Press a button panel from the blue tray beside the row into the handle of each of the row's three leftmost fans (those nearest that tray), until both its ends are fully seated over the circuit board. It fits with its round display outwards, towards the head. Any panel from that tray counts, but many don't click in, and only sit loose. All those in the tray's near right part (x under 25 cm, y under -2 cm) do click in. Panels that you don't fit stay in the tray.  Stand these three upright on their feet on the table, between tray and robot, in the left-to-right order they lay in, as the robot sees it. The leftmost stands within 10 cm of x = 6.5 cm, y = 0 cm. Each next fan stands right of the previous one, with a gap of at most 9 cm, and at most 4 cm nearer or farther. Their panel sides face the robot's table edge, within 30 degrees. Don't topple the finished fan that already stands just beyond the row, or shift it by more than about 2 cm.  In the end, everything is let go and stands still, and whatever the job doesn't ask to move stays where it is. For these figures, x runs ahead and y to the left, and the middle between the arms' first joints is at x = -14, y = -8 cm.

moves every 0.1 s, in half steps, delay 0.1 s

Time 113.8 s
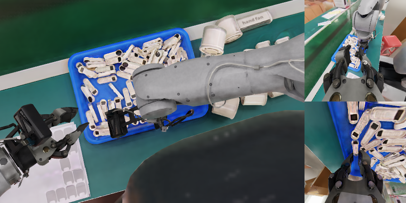C581 R500754279502600493474507596013e569655287 L463692270577529557560500420023e409660157

R503504495498500500487
R503504495498500500487
R503504495
R503504496
R503504496
R503504496
R503504496
R503504496
R503504496
R503504496
R503504496
R503504496
R503504496
R503504496
R503504496
R503474496
R503444496500498500490
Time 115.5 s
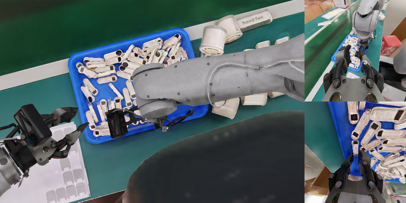C581 R501753278502600493474508596013e570655287 L463692270577529557560500420023e408660157

R495422503 Le476468507
R494450507 Le469460510
R496462507506492511490 L501504494
R501456504508482518490
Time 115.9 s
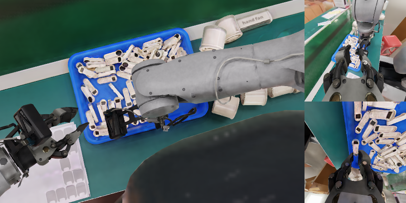C581 R501743278500600493472507596013e573650289 L463692270577529557560500420023e405656158

R503454505511476525490 Le477468512
R503462507513474527490 Le472460515
R507468504513474525490 L511504498513506505500
R507468504513474525490 L518502500530508510500
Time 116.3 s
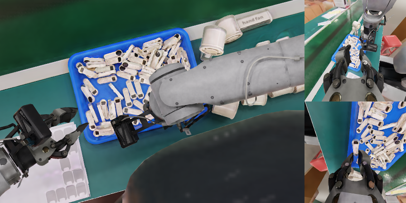C581 R500735278483599499455493589013e583646290 L463692270577529557559502419023e404653159

R507468504513474525490 L520500502537510510500
R507468506513474525490 L522498503537510508500e503510507
R507468504513474527490 L520500502537510510500e496504509
R509468504513476527490 L521502496536512512500
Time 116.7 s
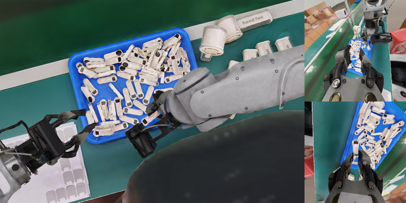C581 R500729278464593503441475577013e595642289 L467693271579520558552528419023e407659158

R509470504513476525490 L521498498539512510500
R507470506513476525490 L523498497537512510500
R507470506513476525490 L522500494537512510500
R509470506515478524490 L522500492539514510500
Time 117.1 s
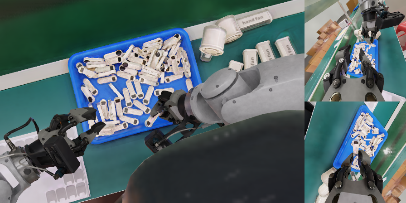C581 R501723278445584502435456561013e608640285 L472693271581512557543553427023e409663160

R509470506515478524490 L522502492538514512500
R507468504515478526490 L522500492536514512500
R507468506517480526490e550500468 L522500490537514510500
R507470506517480526490e545502469 L522500490539514510500
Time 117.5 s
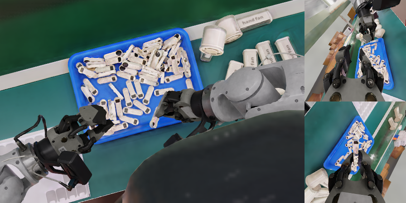C581 R501717278430572500435437543013e617638280 L476694271585504553533574441023e410667163

R507472504517480526490 L523504488538516512500
R507472504517480524490 L523502488538516512500
R507472506517482524490 L521504488536516512500
R506470509519482526490 L521504486536516512500
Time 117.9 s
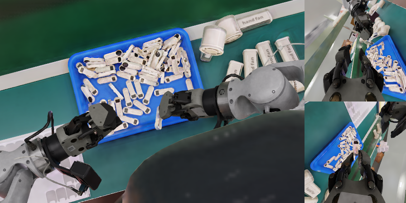C581 R502710277418557495444421524013e625638275 L481694271589498546522590462023e413672167

R509472508519482526490 L521504486538516514500
R509474508519482525490 L522506484538516514500
R507476506519482525490 L520508484538516514500
R507474506519482526490 L520508484538516514500
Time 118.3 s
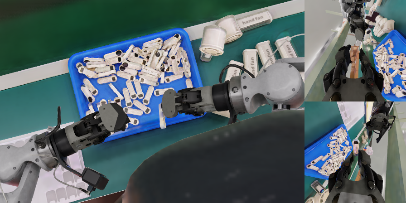C581 R502703277409540489459409504013e628638272 L485694271592494539512598487023e415676171

R507476506517482526490 L520508484536516514500
R507476506519482525490 L522510482536516514500
R505474505519482525490 L532510486526514512500
R502474502518484522490 L537508489516512510500
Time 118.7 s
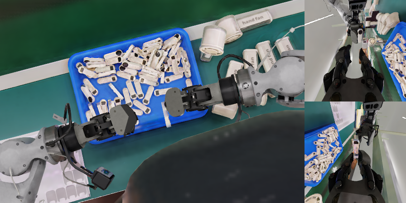C581 R504697277405524480479403487013e629639271 L491695272595493531504599511023e418679176

R501486504511490515490 L527506489511510506500
R499494504505496505490e500510498 L521504488505508503500
Re503508496 L519508488503506505500
L519510486501506504500
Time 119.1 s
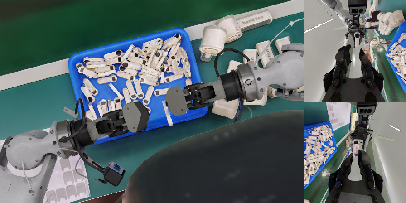C581 R504695277405517475488403479013e628640271 L496694273595493529502599516023e420682179

L515506485501506504500
L513506484503508505500
L512506484504508503500
L512508484502506502500
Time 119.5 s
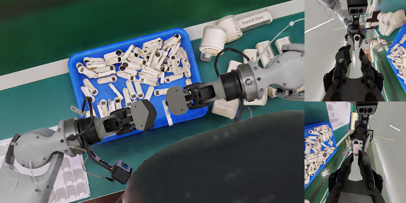C581 R504695277405517476488403479013e628641271 L500694274596493529502599517023e422683180

L512512484501506504500
L508510481501508504500
L502508482501508504500
L498510481501506504500
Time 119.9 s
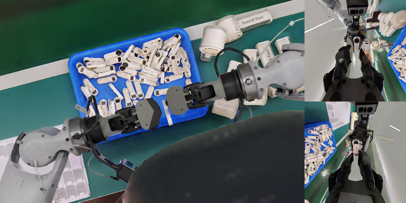C581 R504695277405517476488403479013e628641271 L502694275596493529502599517023e423684180

L498510479501506504500
L498510479501506504500
L496510479501506504500
L499508485
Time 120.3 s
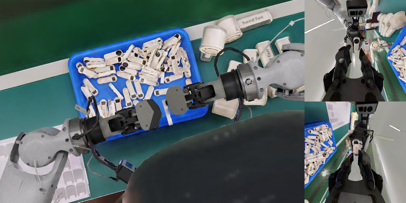C581 R504695277405517476488403479013e628641271 L502694274596494528501599517023e422683180

L500504492
L499502496
hold
hold
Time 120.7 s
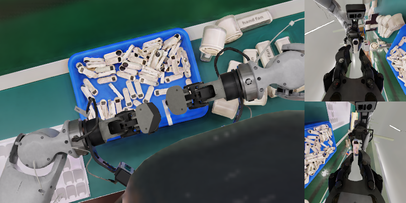C581 R504695277405517476488403479013e628641271 L502695273596495527501599517023e422683180

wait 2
L506500501
L512500502
L514500503502500500500
L513498505
L513498507
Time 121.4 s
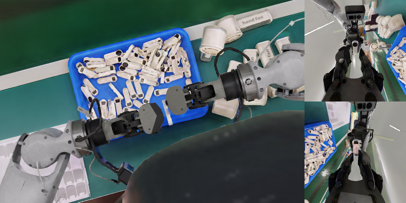C581 R504695277405517476488403479013e628641271 L504695272596495526500598518023e422683180

L511498506502500498500
L505498505502500498477
L501500504500498500477
L500500502500498500486
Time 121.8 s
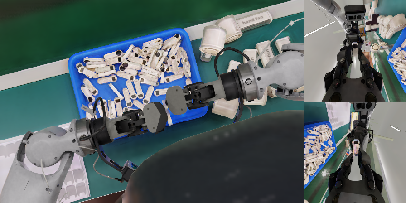C581 R504695277405517476488403479013e628641271 L506695273596494526501598519015e423684181

L500500502500500500486
L500498502500500500486
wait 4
R500500500500500500533
R500500500500500500533
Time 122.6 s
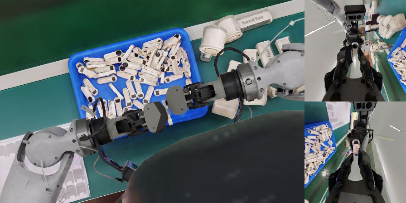C581 R504695277405517476488403479016e628641271 L506695273596494526501598519015e423684181

R500500500500500500526
R500500500500500500508
hold
hold
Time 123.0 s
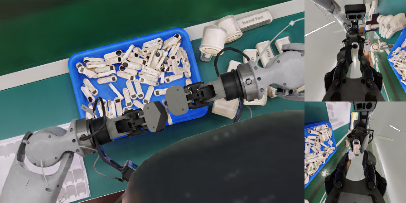C581 R504695277405517476488403479044e629640271 L506695273596494526501598519015e423684181

hold
R527496506
R556492514
R560498525498508489500 L494500501485496495490
R553508528498512479500 L485498501471492492490
R542514523499514473500 L482500500465490491490
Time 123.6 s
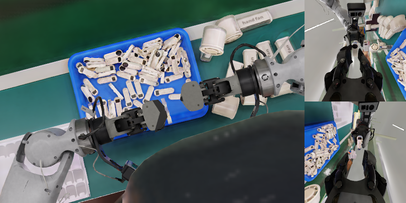C581 R513695280405523477482404480044e634638265 L505695274596494529503599511015e423684180

R536522524500518469500 L482500500466490489490
R532522521501518467500 L482500498466490489490
R534522522499518467500 L482500498465490491490
R532522523499516467500 L482498498465490491490
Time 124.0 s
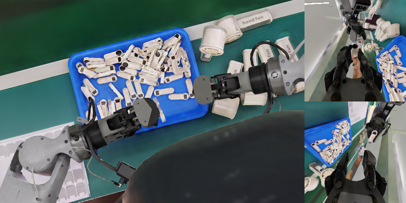C581 R521702285412545488456411485044e639635259 L501694274593495537511598485015e422682175

R532522523501516467500 L482498498466490489490
R530520523501516467500 L482500498466490489490
R530520523501516465500 L484500499466490489490
R528520522501516467500 L484500499466490489490
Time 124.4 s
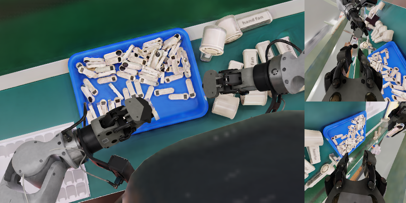C581 R529708290426567498433426493044e640633257 L497694275589498545521590462015e420680171

R526520520499516467500 L482500498465490491490
R526522520499516467500 L482500500467490491490
R524520521501514467500e482508527 L482498500468490489490
R526524520499514467500e477508532 L482498498466490489490
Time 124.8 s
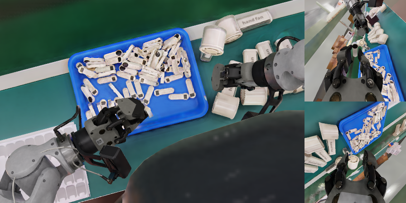C581 R537714295447584506416447504044e638632261 L494693275586504551532575442015e420678167

R525528516497516467500 L482498498465490491490
R527528518499516465500 L482498500465490491490
R525526519499514465500 L482498500466490489490
R527528518497514467500 L484496501468490489490
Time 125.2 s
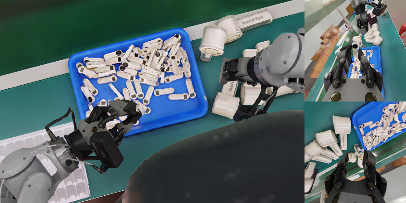C581 R544720299472595510406470516044e632632268 L490693275582511555541555427015e421677163

R530526525499514465500 L484498501468490489490e491490492
R527528528503510468500 L481496502466490489490e480484498
R521532525503508474500 L482502498465490491490
R516542513499506484500 L484498501469490491490
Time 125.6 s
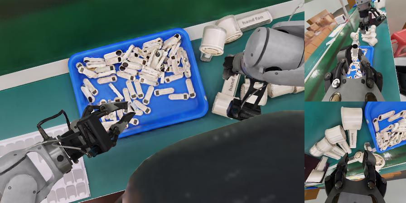C581 R550727303495599511404492526044e620625279 L486693276579519558551530420015e420676162

R509542508498502489500e456488525 L488498499473492492490e470478506
R506538501499502494500e459484522 L490498500479494494490e461470510
R503526505 L493504496484498497490
R501522504 L494502499486498497490
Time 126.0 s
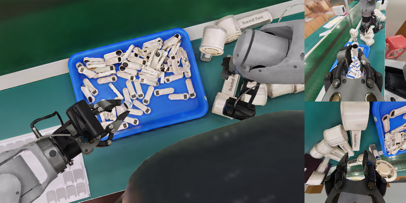C581 R552734304502599510404499529044e612623284 L484692276578525558557512419015e416672162

R500520500 L494500501488498498490
R500518498e469478512 L494498501492498498490
R500516500e462470515 L494500501492496498490e480482506
R505510507 L496502501492496498490e478482506
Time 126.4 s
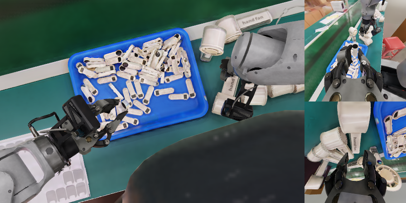C581 R552738304502599510404499529044e608623286 L483692276577528557559504419015e414671163

R501512504 L498504498492500498490
R500512500e478488508 L498502500494500499490
R501508496e480486506 L496502501
L498504502
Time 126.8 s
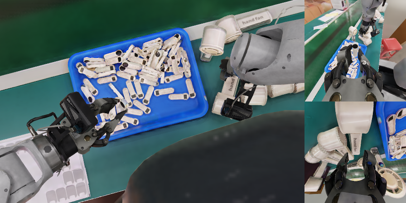C581 R552741305502599510404499529044e604620288 L482692276577529557559500419015e411669164

L498504500
L498504500
L498504500
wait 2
R500522502
R499540506
R502536500
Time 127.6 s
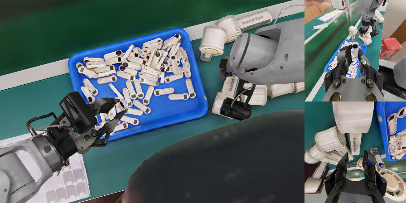C581 R552743306502599511404499529044e602620288 L482692276577529557559500420015e411669164

R502530500
R500528502500498500500e476506509
R500528502e474504509
R502518500498496498500
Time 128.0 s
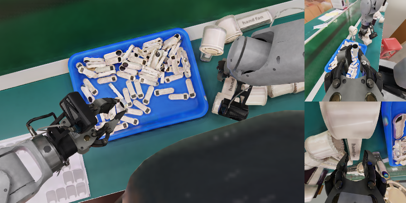C581 R552749306502599511404499529044e598624290 L482692276577529557559500420015e411668164

R500514500
R498514502500496500500
R498516502
R495518503502496500500
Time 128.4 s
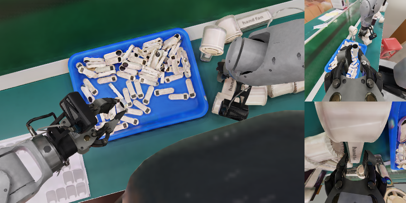C581 R552752307502599510404500527045e596625290 L482692276577529557559500420015e411668164

R498518502
R498512498
R500504498498498500460
R500502500500498500460
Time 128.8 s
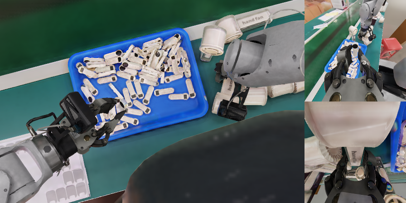C581 R551754307502599510403499525042e595626291 L482692276577529557559500420015e411668164

R502502502500500500462
R502500502500500500462
R500500500500500500462
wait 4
R497500487
R495500476
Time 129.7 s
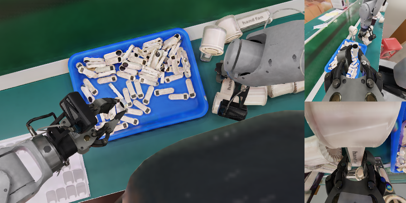C581 R551754307502599511403499525039e595626291 L482692276577529557559500420015e411668164

R494500472
R495500483
R498500489498500500514
R499502494500500500507
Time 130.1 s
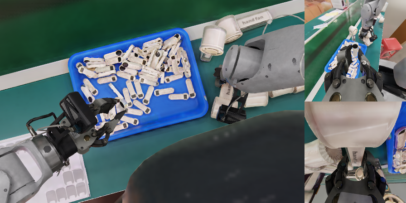C581 R550754304502599511403499525039e595627291 L482692276577529557559500420015e411668164

R499502496500500500505
R499502496
R501502496
R501500496
R502502502
R504504509
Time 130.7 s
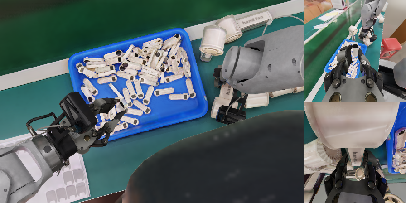C581 R550754303502599511403499525046e595627291 L482692276577529557559500420015e411668164

R505502513
R505502517
R504502521
R504502521
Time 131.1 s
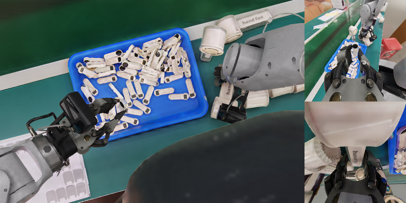C581 R551754305502600510403499525046e595627291 L482692276577529557559500420015e411668164

R503500513502500500460
R503500507502500500460
R503500505500500500461
R501498504500500500461
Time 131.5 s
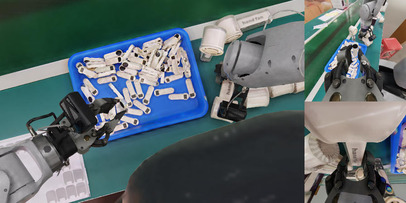C581 R551755306502599510403499525040e594627291 L482692276577529557559500420015e411668164

R501498504502500500461
R501498504
R501498504
R501498504
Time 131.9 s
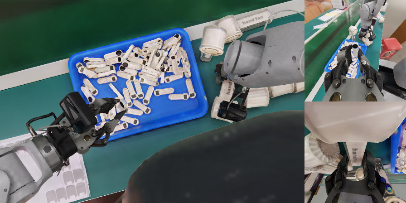C581 R551755306502599510403499525039e595627291 L482692276577529557559500420015e411668164

R501500504
hold
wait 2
R498470498
R497440495
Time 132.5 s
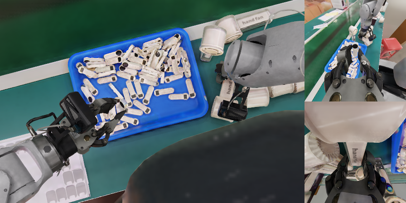C581 R552754307502599510403499525039e595626291 L482692276577529557559500420015e411668164

R493424492
R495448497
R491450492499508504490
R489442483496516507490
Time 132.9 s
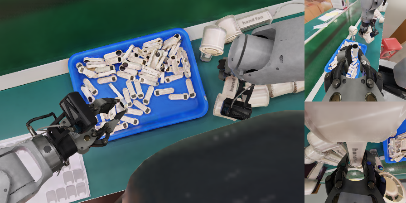C581 R551742306502599511403499526039e599618289 L482692276577529557559500420015e411668164

R479450481495526515490e528468485
R479466483494534517490e528482485
R484476480493534515490
R482476478492534519490
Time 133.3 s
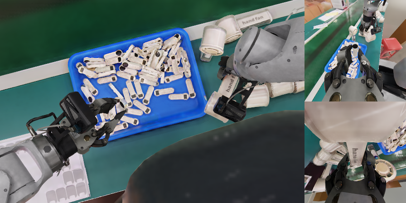C581 R548734302494600507411491545039e605614286 L482692276577529557559500420015e411668164

R480476479494534519490
R482476480492534517490
R480476477492534517490 Le491492502
R480476479494536519490 Le491492502
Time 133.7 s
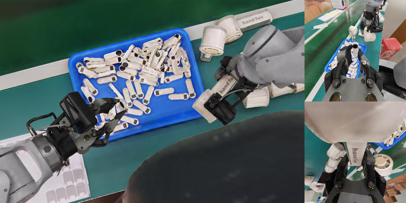C581 R544729299483598506427484567039e613615283 L482692276577529557559500420015e411668164

R478478477492534519490e541518478
R480478477490534516490
R478480477488534516490
R478482477488534516490
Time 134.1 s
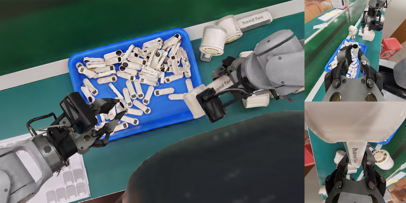C581 R540725295473596506450480584039e620617279 L482692276577530557559500420015e410668164

R478484477488532516490
R477484475487532516490
R476486477485532513490
R476488479483530513490
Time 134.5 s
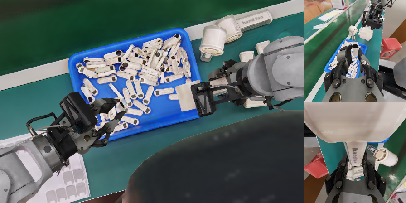C581 R536722292464593507475483595039e624619276 L482692276577529557559500419015e410668165

R474488478481530512490e514524491
R474488480481530514490e514526491
R472492478481530514490 L506502501486490497490
R472494480479528512490 L512502502471482494490
